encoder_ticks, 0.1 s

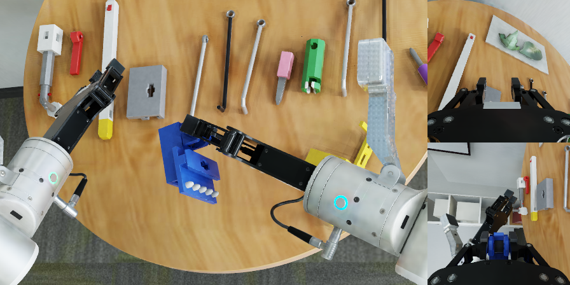R joints 26 26 -39 -72 104 39 17, 494 -3 141, 41 90 -13, 5 -16 -99, 24. L joints -20 24 39 -86 -71 3 35, 579 148 93, 86 -10 -50, 19 -85 49, 28. Camera 309 -208 715, 28 31 -91, 10 -95 -29
2345,2349,1605,1234,3231,2492,2239,24,1826,2326,2492,1073,1242,2077,2452,28

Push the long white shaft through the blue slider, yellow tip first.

2322,2405,1622,1186,3209,2464,2234,0,1772,2317,2517,1135,1268,2122,2465,28
